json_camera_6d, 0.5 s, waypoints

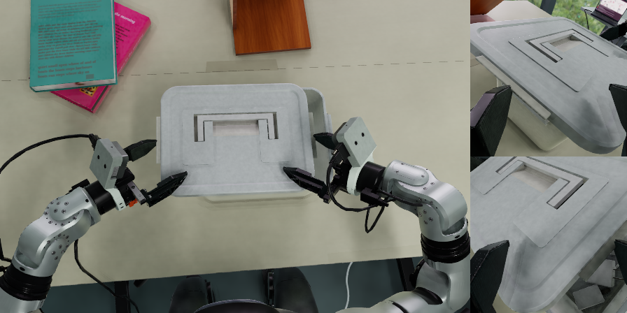R 111 -4 758, -78 -33 54, 61 -61 51, 82. L -108 5 746, 80 -48 37, 60 61 -52, 79. Camera 918, 0 -28 -96
{"right": {"position": [0.111, -0.004, 0.758], "rotation": [-0.164, -0.723, -0.671, 0.610, -0.609, 0.507], "gripper": 0.082}, "left": {"position": [-0.108, 0.005, 0.746], "rotation": [-0.024, -0.635, -0.772, 0.602, 0.607, -0.518], "gripper": 0.079}}

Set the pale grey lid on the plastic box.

{"right": {"position": [0.134, -0.014, 0.757], "rotation": [-0.149, -0.731, -0.665, 0.654, -0.577, 0.489], "gripper": 0.082}, "left": {"position": [-0.074, 0.003, 0.753], "rotation": [0.024, -0.664, -0.748, 0.568, 0.625, -0.536], "gripper": 0.079}}
